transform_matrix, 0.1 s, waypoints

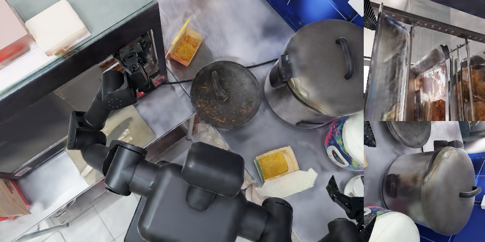R 269 -456 416, 78 26 -57, 34 -94 3, 95. L 469 449 450, 71 56 -43, -66 73 -15, 88. Camera 7 49 1428, 22 9 -97, 36 -93 0
right matrix: 0.524 0.339 0.781 0.269 0.216 -0.940 0.263 -0.456 0.823 0.031 -0.566 0.416; gripper: 0.095
left matrix: -0.232 -0.663 0.712 0.469 -0.386 0.735 0.558 0.449 -0.893 -0.145 -0.426 0.450; gripper: 0.088

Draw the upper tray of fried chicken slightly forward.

left matrix: -0.151 -0.651 0.744 0.467 -0.241 0.754 0.611 0.445 -0.959 -0.087 -0.271 0.461
